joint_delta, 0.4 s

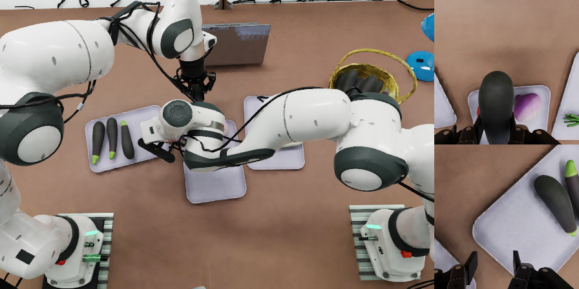R joints 55 54 17 -76 -30 145 -68, 329 228 69, 17 28 -95, 42 85 33, 50. L joints -29 28 -10 -98 -10 112 -37, 446 104 156, -30 -5 -95, 4 -100 4, 35. Camera -28 45 1025, 32 0 -95, -2 -100 0

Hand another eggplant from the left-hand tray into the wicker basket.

R448381528374493464414519 L457566497612529449448465
